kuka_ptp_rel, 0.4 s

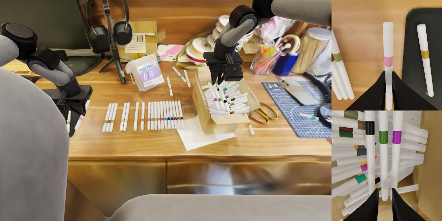R joints -82 30 -68 -65 -18 -66 -73, 520 -106 118, 0 -1 -100, -6 100 0, 16. L joints -49 67 -38 -89 -47 -80 -55, 447 346 41, 0 0 -100, -4 100 0, 8. Torso joints 451. Base. Camera 65 59 441, 70 1 -71, 1 -100 0

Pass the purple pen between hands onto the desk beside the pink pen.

R: PTP_REL {A1 0.96, A2 0.01, A3 0.40, A4 -0.99, A5 -1.06, A6 0.72, A7 1.45}
R: GRIP(16.1)
L: PTP_REL {A1 1.94, A2 0.13, A3 1.35, A4 -0.51, A5 -1.64, A6 0.14, A7 0.92}
L: GRIP(0.0)
